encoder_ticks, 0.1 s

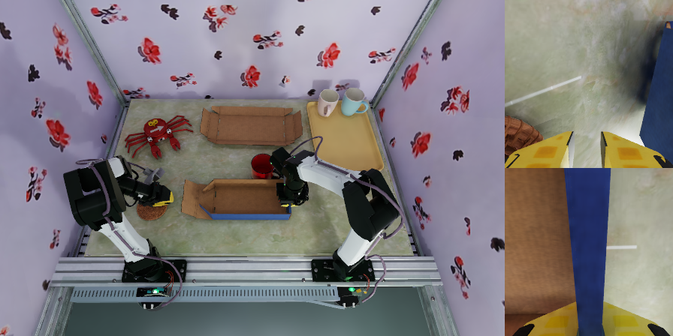R joints 35 97 62 -58 -3 35, 219 -140 42, -8 1 -100, 0 -100 -1, 8. L joints 23 103 53 -61 40 30, 236 287 32, 0 -70 -71, 0 -71 70, 18. Camera -174 2 949, 51 -1 -86, -1 -100 1
2442,3155,2750,1393,2013,2441,8,2309,3218,2652,1356,2506,2393,18

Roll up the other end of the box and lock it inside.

2443,3163,2740,1425,2031,2442,0,2309,3218,2652,1355,2507,2393,17
